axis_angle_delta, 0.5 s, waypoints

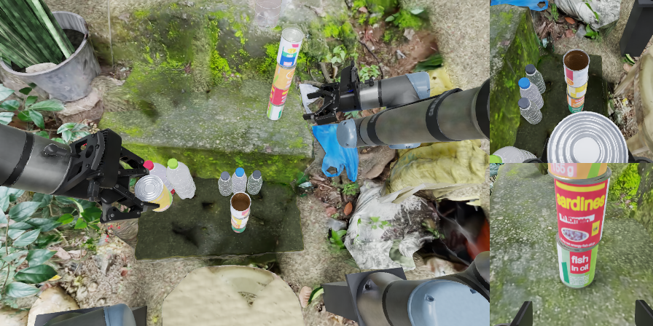R 589 -287 301, 31 76 -57, 93 -38 0, 87. L 281 144 444, 1 -57 -82, -100 0 -1, 55. Camera 106 1 913, 43 -9 -90, -11 -99 5

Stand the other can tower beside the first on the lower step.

right position: 1.5 4.0 -1.6; rotation: 0.17 -0.51 0.84 0.1; gripper: 7.5
left position: 0.0 0.0 0.0; gripper: 4.0
